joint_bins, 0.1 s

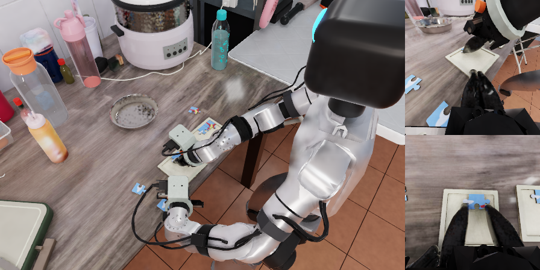R joints -59 11 57 47 88 9 -74, 352 58 22, 62 -16 -77, -23 -97 1, 28. L joints -23 43 -37 42 -39 -26 -56, 299 136 26, 42 -83 -38, -89 -45 1, 0. Camera 57 466 741, 30 -56 -78, -88 -47 0

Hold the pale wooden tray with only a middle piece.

128 128 128 127 128 128 128 69 128 128 128 128 128 128 128 0
